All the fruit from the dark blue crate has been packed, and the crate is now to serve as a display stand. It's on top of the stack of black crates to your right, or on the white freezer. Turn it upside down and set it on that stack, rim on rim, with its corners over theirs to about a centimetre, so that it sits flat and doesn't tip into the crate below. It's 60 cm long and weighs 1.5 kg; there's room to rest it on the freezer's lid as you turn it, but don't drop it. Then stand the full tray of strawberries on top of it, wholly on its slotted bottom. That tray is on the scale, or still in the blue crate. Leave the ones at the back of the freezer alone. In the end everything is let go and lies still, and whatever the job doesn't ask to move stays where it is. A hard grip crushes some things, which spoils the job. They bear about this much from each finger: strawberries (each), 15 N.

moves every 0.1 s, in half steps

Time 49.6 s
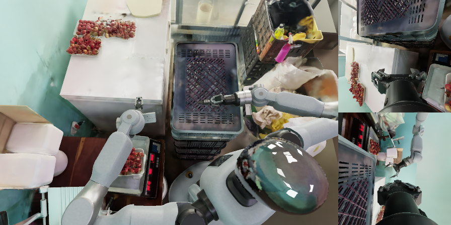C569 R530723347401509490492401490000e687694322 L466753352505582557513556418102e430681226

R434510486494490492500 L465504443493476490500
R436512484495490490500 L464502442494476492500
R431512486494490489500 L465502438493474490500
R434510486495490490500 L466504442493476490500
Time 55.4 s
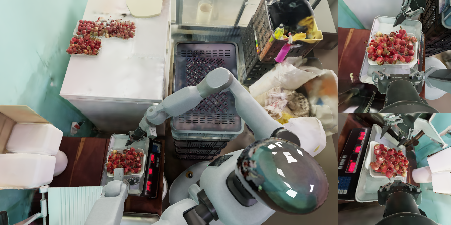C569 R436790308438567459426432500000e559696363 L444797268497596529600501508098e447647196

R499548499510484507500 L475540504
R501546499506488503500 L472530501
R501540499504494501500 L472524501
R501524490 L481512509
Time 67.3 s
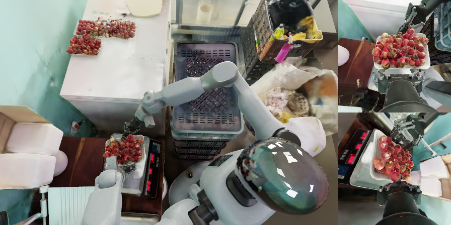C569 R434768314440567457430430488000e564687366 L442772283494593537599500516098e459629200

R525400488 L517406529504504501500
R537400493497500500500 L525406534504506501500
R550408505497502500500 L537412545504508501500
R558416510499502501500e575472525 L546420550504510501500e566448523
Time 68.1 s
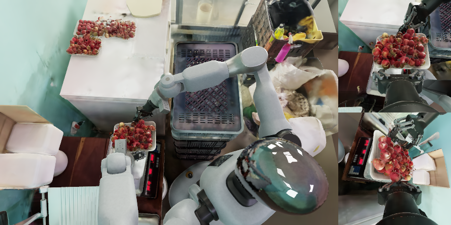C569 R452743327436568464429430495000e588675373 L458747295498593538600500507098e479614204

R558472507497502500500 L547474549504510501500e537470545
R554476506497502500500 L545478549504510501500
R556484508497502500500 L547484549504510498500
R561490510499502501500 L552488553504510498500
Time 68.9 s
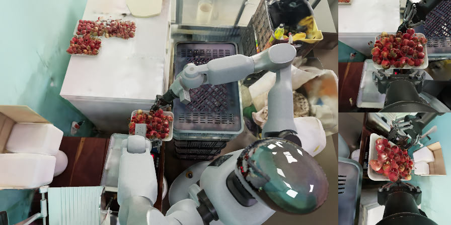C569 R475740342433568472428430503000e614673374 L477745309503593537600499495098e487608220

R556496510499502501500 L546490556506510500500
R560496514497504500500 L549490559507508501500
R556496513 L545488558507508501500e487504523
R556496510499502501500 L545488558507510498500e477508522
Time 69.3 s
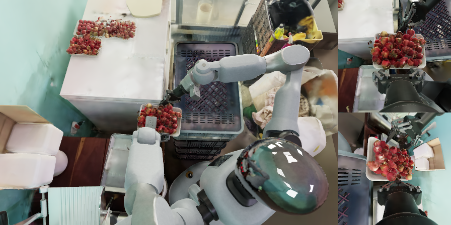C569 R484739349432568475428430506000e626674373 L485745316504593538599500490098e487608226

R560496514499504501500 L551488560506510497500
R554498512499504499500 L548488557507508498500
R554496512499502499500 L545486558506508500500e484508529
R557496515499502501500 L551488560506508500500e477512531
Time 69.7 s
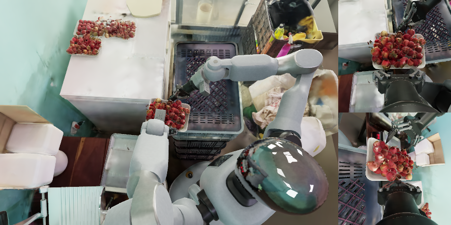C569 R496739356431569479428431510000e638675369 L494746323507593537599499484098e485609232

R554498515499502501500 L548486560507508498500
R553498513497504500500 L548486557507508498500
R556496516499504501500 L553486560507510498500
R552496518499504501500 L552490556506510497500e476518535
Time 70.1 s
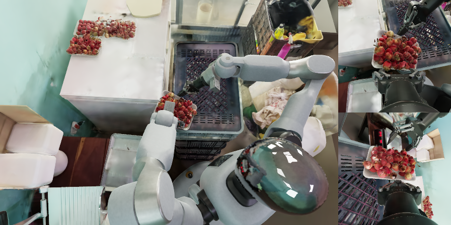C569 R509740364430569484429431514000e651678363 L505745333509592538597500477098e485610241

R550496519499504501500 L553490554506508497500e465522535
R553494522499504501500 L558490556504508496500
R549494521499504501500 L559490551504510496500
R549494521499504501500 L556490551506510497500e486520542
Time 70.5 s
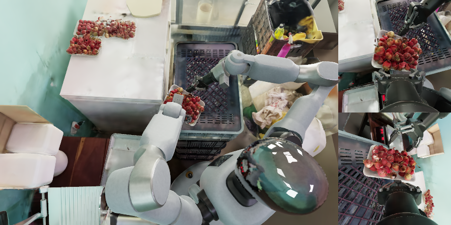C569 R520740371429570487429432518000e661682356 L514745341512592538596499472098e482614249

R552494523501506501500 L560490553506510497500e478526545
R549494523501506501500 L560490553504508496500
R548498522499504501500 L557494553503508497500
R551500525499504501500 L559496554503508497500e489528553
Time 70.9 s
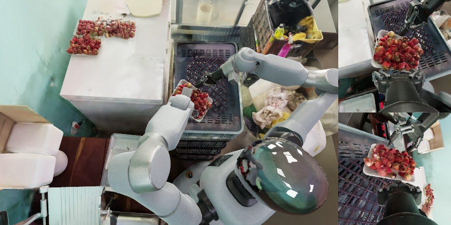C569 R532740378429570492430432521000e669686349 L523746349514592537594499466098e482617258

R548502525499506501500 L559496551504508496500e478536548
R546504524500506503500 L559498551505508494500
R543506521500504503500 L553500549504508496500
R536506517499504501500 L550500543504508496500e492530541
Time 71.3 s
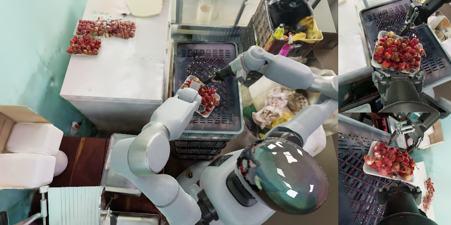C569 R542742386429570496431432525000e675689343 L532747357517591538592499462099e480623267

R523502508 L538498532503506497500e479532532
R516502501499500501500 L534502525
R511502500 L531506523503504497500
R508502497499498504500 L528508520e491524524
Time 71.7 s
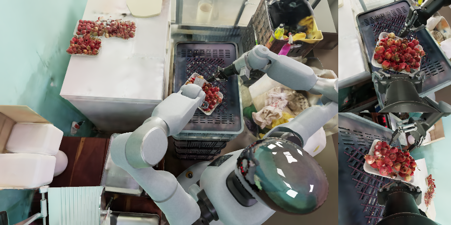C569 R548744389429571498431432526000e677691340 L537747361518591538591499459100e478627271

R505500494 L526508516e485526522
R500500500500500500500 L500500500500500500500
R500500500500500500500 L500500500
R493494493 L490498491
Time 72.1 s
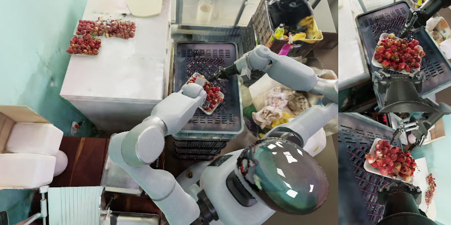C569 R549745390429571499431432527000e677691340 L538747362518591538591499459099e476629272

R494494495 L491498492
R496496496 L493498496
R497498497 L497500497e510492498
R497498497 Le510492498
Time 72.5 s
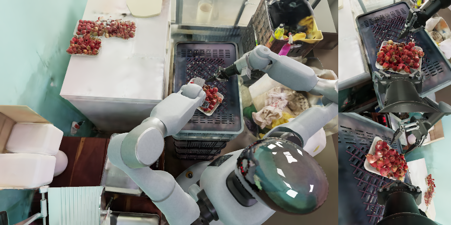C569 R549744389429570498432432526000e677691339 L537746361519590539591499459098e476628271

L496502499
L497504497
L497504497
L497504497
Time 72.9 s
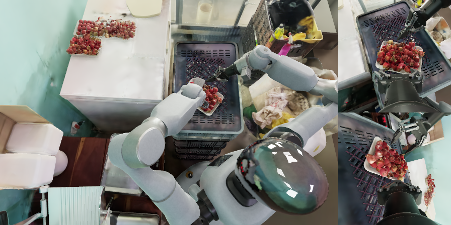C569 R548744389429570498432432526000e677691339 L537747361518590539591499459098e477628271

hold
hold
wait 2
R507488507 L495486493
R515474511 L494472486
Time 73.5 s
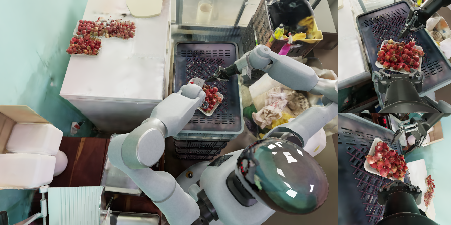C569 R549742389429570497432432526000e677691339 L536746360518591538591499459098e476627269

R525456523 L486454477
R529448527 L486444471
R530442533 L485438470
R531444531 L487440469
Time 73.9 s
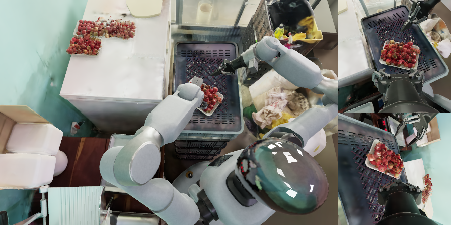C569 R554732393429570497432432526000e678691339 L533735355518591538591499459098e474622260

R521466522 L494464480
R509488511 L498488493e509488487
L503500497e510492498
hold
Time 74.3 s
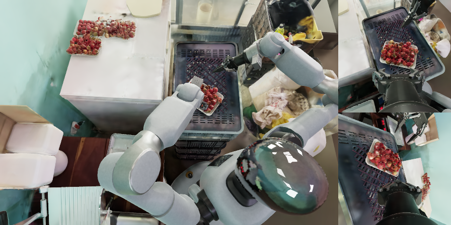C569 R556729395429570498432431526000e678692338 L532732353518591538591499459098e475620256

hold
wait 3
R500500500500500500540
R500500500500500500540
R500500500500500500540
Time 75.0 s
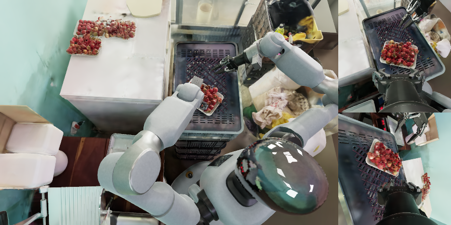C569 R556729395429570498432431526033e678692338 L532732353518591538591499459098e475620256

R500500500500500500540
R500500500500500500540
R500500500500500500540
R500500500500500500536
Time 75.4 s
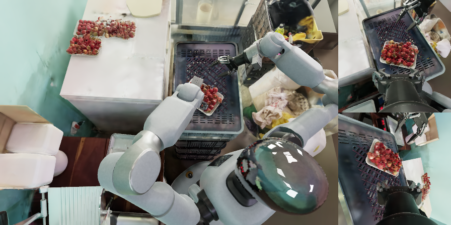C569 R556729395429570498432431526084e678692338 L532732353518591538591499459098e475620256

R500500500500500500523
R500500500500500500511
hold
hold
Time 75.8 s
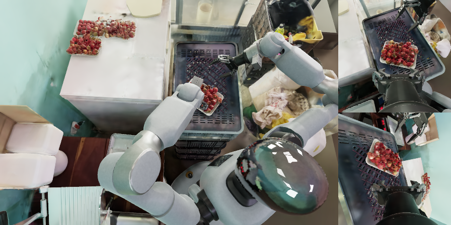C569 R556729395429570498432431526101e678692338 L532732353518591538591499459098e475620256

hold
hold
hold
hold
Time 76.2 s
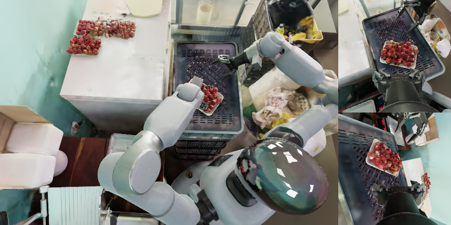C569 R556729395429570498432431526101e678692338 L532732353518591538591499459098e475620256

hold
hold
hold
hold
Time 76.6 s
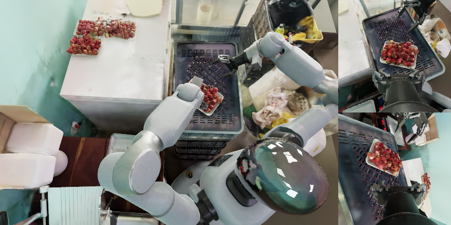C569 R556729395429570498432431526101e678692338 L532732353518591538591499459098e475620256

hold
hold
hold
hold
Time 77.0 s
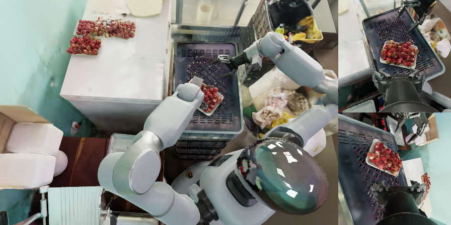C569 R556729395429570498432431526101e678692338 L532732353518591538591499459098e475620256

done
